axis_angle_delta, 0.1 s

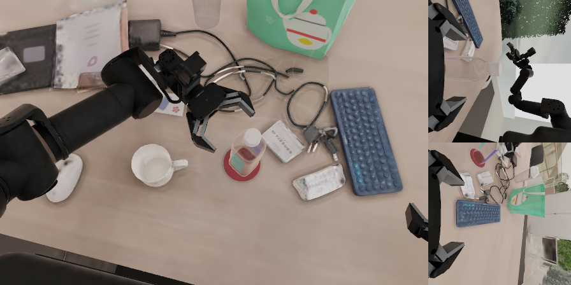R 352 -429 182, 74 33 -59, 37 -93 -5, 107. L 386 -51 144, -49 -86 -13, -87 50 1, 106. Camera 159 -61 810, 29 8 -95, 27 -96 0

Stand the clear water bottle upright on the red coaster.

left position: 0.4 0.8 1.0; rotation: 0.42 -0.48 -0.77 0.5; gripper: 10.7
